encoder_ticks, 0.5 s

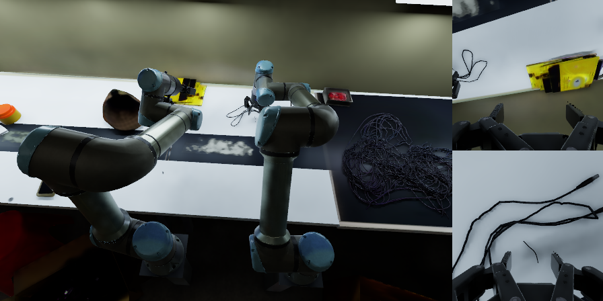R joints 92 -50 78 -120 -89 -150, 712 -91 36, 0 1 -100, -44 -90 -1, 60. L joints 79 -84 115 -165 -93 4, 647 254 258, 66 -18 -73, 26 97 0, 88. Camera -199 31 1067, 55 1 -84, 6 -100 2
3100,1483,2941,686,1035,336,60,2944,1098,3360,166,989,2088,88

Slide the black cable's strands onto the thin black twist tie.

3109,1555,2815,742,1030,686,60,2944,1098,3360,166,989,2088,88
